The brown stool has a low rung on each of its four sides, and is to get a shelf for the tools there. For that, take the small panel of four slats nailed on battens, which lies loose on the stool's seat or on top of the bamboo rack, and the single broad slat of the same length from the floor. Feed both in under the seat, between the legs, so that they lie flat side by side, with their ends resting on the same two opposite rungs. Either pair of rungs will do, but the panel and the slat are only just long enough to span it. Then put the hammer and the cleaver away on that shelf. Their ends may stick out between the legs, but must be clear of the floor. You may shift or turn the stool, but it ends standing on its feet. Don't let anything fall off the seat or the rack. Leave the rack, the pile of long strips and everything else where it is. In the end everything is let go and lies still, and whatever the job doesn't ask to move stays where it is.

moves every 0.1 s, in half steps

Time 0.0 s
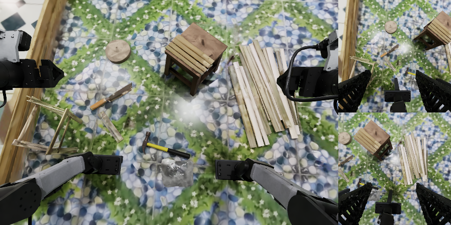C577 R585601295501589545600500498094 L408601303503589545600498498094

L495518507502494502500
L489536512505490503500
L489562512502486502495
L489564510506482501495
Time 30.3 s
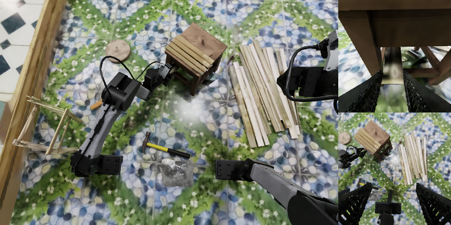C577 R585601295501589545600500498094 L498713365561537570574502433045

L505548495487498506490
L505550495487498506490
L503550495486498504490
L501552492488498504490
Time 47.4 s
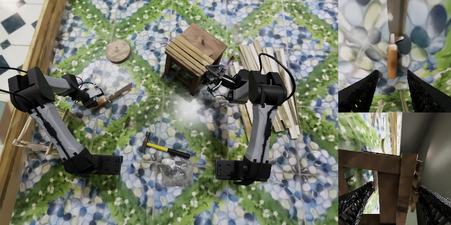C577 R545693352416511553490401505094 L376733321508600504556499417061

R523510461
R525510458494498501500
R525508458494498503500
R521508463492496503500
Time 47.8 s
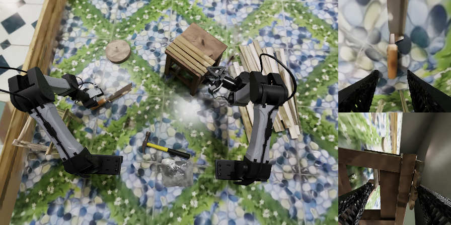C577 R547693350417510555489401503094 L376733321508600504556499417061

R516508470490494503500
R510486472492492503500
R510466470494492503500
R508448473497488506500
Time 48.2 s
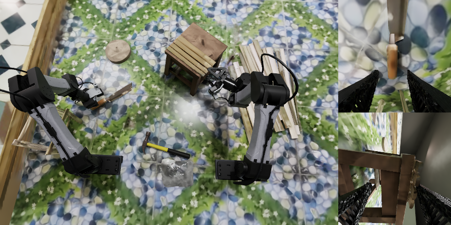C577 R548693348418511556490401505094 L376733321508600504556499417061

R507432479501486510500
R502424486504482516460
R502414484507480519460
R502430484506482515462
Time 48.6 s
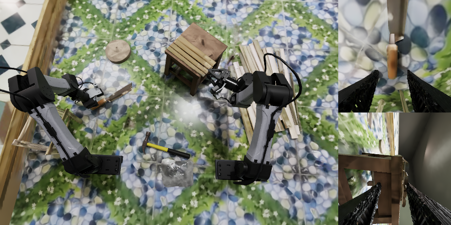C577 R548688347416507554495400506052 L376733321508600504556499417061

R504452483503486510482
R502460486507486505490
R502468484503488504500
R502468486505488503500
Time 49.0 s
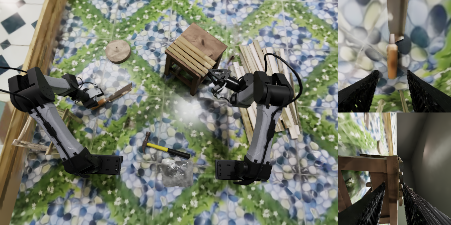C577 R548686347415505553498400507038 L376733321508600504556499417061

R502468486505488503500
R502470488506488501500
R499470490508490499500
R497472494510494499500
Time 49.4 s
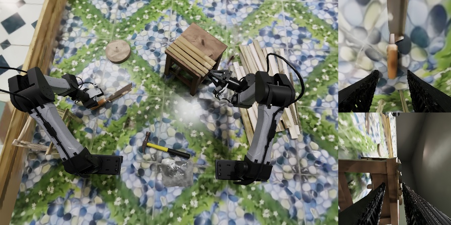C577 R548686344413505549499400508038 L376733321508600504556499417061

R496474501510496499500
R499480506508498499500
R501490506
R501496506
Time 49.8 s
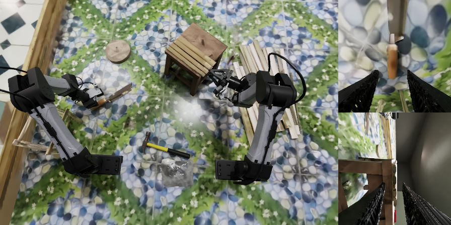C577 R548683344412503548499400505038 L376733321508600504556499417061

R501498506
R501498506
R501498506
R501498504
R501498504
R501498504
R501500504
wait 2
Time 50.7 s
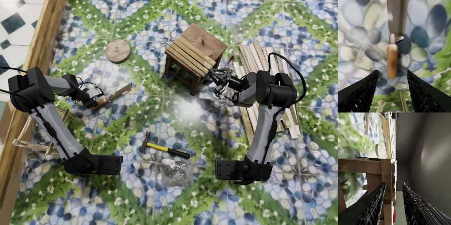C577 R548682345412503548498400504038 L376733321508600504556499417061

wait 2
R497506505
R495508509496498501500
R495508507
R495512509
R493514507494498501500
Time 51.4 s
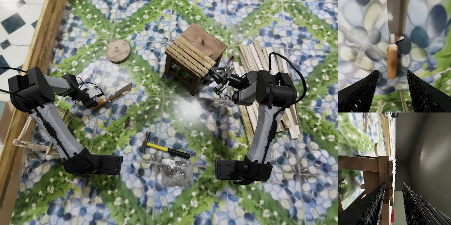C577 R549681347412502548498400502038 L376733321508600504556499417061

R491512511494496501500
R491514509494496501500
R490518501492496501485
R489522493490498501485
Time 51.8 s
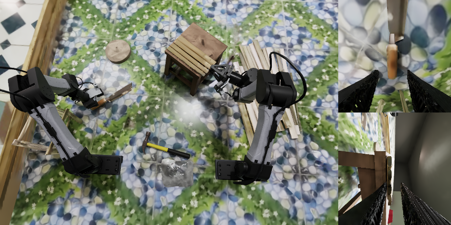C577 R549680349412502548498400500028 L376733321508600504556499417061

R491522491490498501492
R491522491492498501500
R491522491492498501500
R491520491492498501500
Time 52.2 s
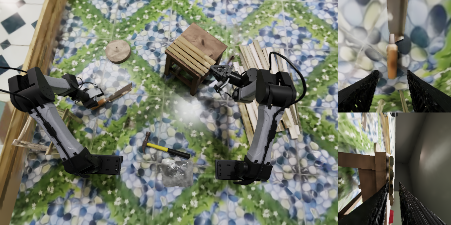C577 R548680349412502547498400501024 L376733321508600504556499417061

R493520493494498501500
R497518492
R499516494496500501476
R501516494496500501476
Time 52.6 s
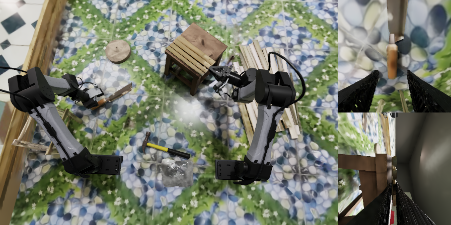C577 R547681349412502547498400502011 L376733321508600504556499417061

R501514494496500501490
R501514496496500501490
R499512496496500501490
R501512496
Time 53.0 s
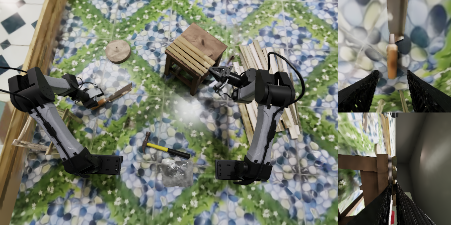C577 R547681349412503547498400502011 L376733321508600504556499417061

R499508496
R500506498
R500506498
R500506498
R500506498
R500504498
R500504498
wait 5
R507500493
R514496486500500502490
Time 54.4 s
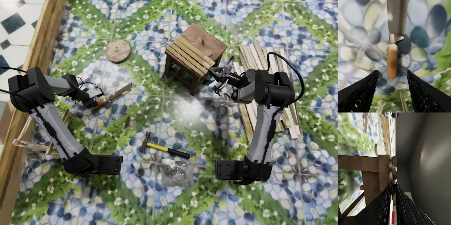C577 R547682348412503547498400502011 L376733321508600504556499417061

R520496481
R521494479
R520490483
R518490487
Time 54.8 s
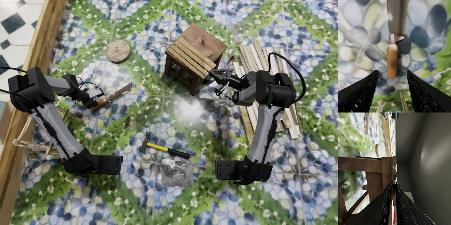C577 R549683346412503547499400504011 L376733321508600504556499417061

R515490492
R513490492
R511490494
R512490496502498500530
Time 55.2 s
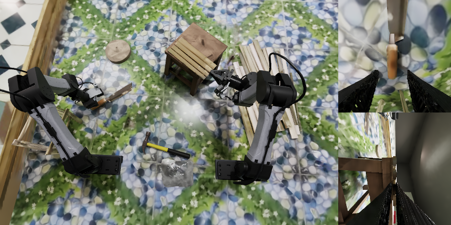C577 R549683345412503547499400504011 L376733321508600504556499417061

R512490496502498500530
R510488499504498499522
R506482503508500499500
R501482506508500499500
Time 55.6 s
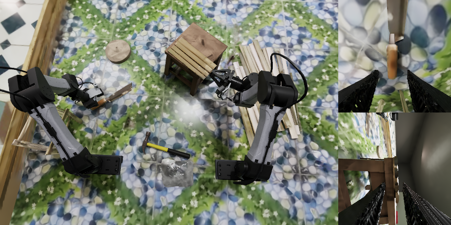C577 R551684344411503546500400507039 L376733321508600504556499417061

R501482506508500499500
R495486509510500499500
R489488510510500499500
R485490512510500499500
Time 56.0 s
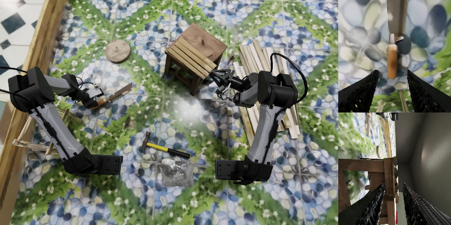C577 R550684344411503546500400506039 L376733321508600504556499417061

R486492514508500499500
R488492514508502499500
R489490512508502499500
R493492511506502499500
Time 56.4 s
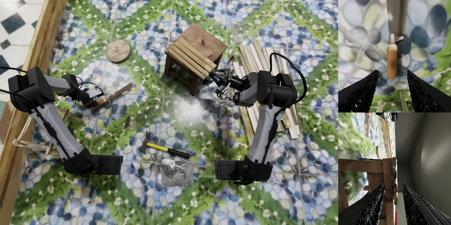C577 R550683344411503546500400506039 L376733321508600504556499417061

R495492511506502499500
R495492511506502499500
R495492511506502499500
R495492511508502499500
R495494511508502499500
R495494511506502499500
R495498507
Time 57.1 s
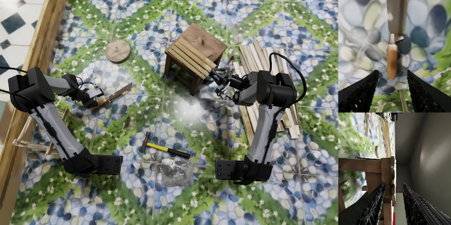C577 R549682345411502545499400503039 L376733321508600504556499417061

R499502504
R500504502
R503504504
hold
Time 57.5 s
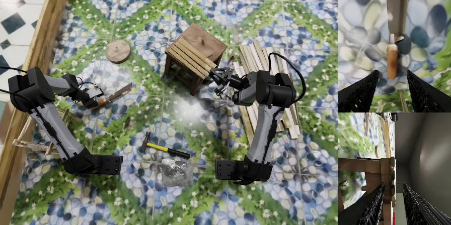C577 R549682345411502545499400503039 L376733321508600504556499417061

hold
hold
hold
R496500501
R490502501
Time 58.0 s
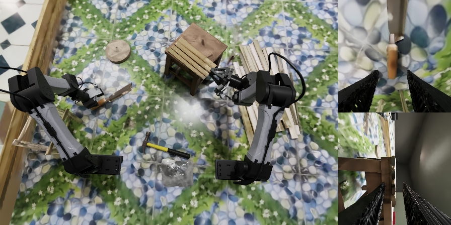C577 R549683346411502546500400503039 L376733321508600504556499417061

R484504500
R482504500
R490500499
R498496498
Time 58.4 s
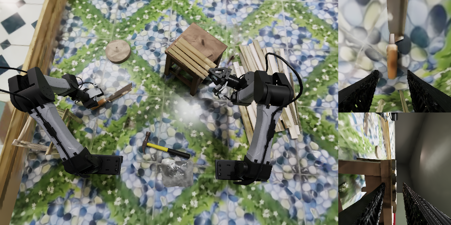C577 R546683346411502546500400503039 L376733321508600504556499417061

R502496498
R502496498
R502496498
R502496498
R502496498
R502496498
R502496498
R500496498
R500494500
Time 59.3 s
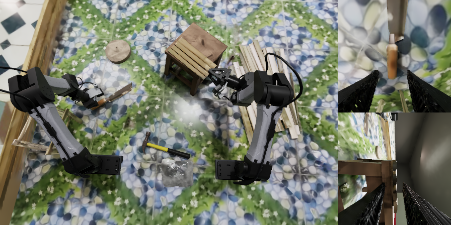C577 R546683345411502546500400504039 L376733321508600504556499417061

R500494500
R500494502
R500494502
R500492502
R500492502
R500494502
R500494502
R500494502
R500494502
R500494502
R500496502
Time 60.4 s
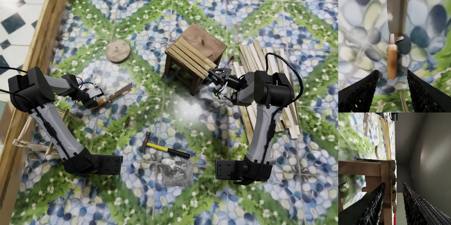C577 R546683345411502546500400504039 L376733321508600504556499417061

hold
hold
hold
R500500500502500500460
R500500500500500500460
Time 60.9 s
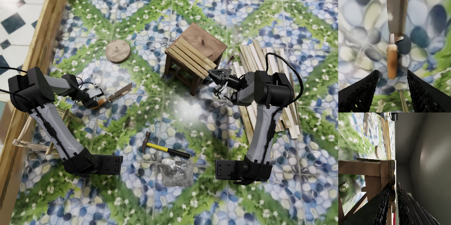C577 R546683345411502546499400503014 L376733321508600504556499417061

R500500500500500500483
R500502500498500500489
R500502500498500500489
R500502500498500500489
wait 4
R500476502496502501490
R503448506492504501490
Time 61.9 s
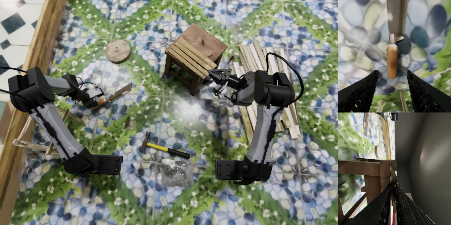C577 R546681345411503546499400504011 L376733321508600504556499417061

R495408511492508503490
R486378518498512502490
R449382523505522505490
R410400524506528511490
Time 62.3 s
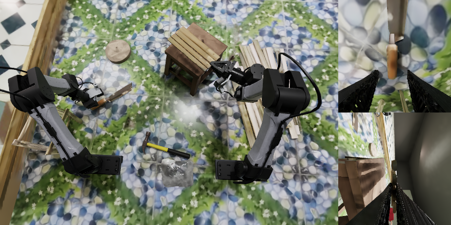C577 R545665347413502550500400504011 L376733321508600504556499417061

R394452521498528514490
R403486517494528515490
R426494522496532515490
R465488523502528512490
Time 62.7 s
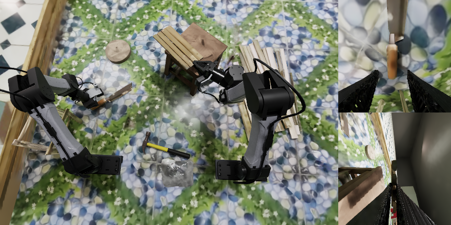C577 R523663347418503557505401511011 L376733321508600504556499417061

R465486521504528514490
R450488517504526514490
R433488513506528515490
R442488506508518513490
